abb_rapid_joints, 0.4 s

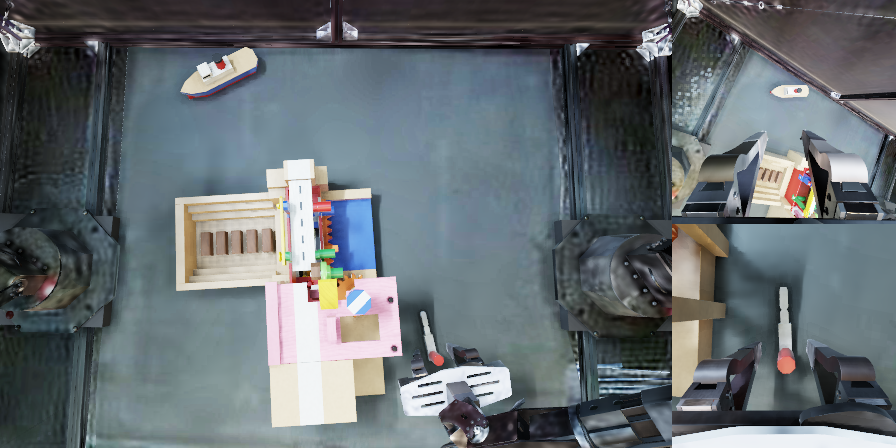R joints 31 11 28 -16 56 -58, -132 -162 46, 24 4 -97, 18 -98 0, 44. L joints 59 -40 10 1 90 118, 196 361 394, 44 -24 -86, 39 -81 43, 32. Camera 0 1 699, 12 0 -99, 1 -100 0
T_ROB_R: MoveAbsJ [31.5,11.4,27.6,-16.4,56.5,-58.0], vmax, fine, tool0;
T_ROB_R: g_MoveTo 44.0;
T_ROB_L: MoveAbsJ [58.7,-40.1,9.6,1.3,89.9,118.5], vmax, fine, tool0;
T_ROB_L: g_MoveTo 32.0;

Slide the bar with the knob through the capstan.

T_ROB_R: MoveAbsJ [31.0,13.3,28.5,-17.2,54.2,-56.9], vmax, fine, tool0;
T_ROB_R: g_MoveTo 31.6;
T_ROB_L: g_MoveTo 32.4;
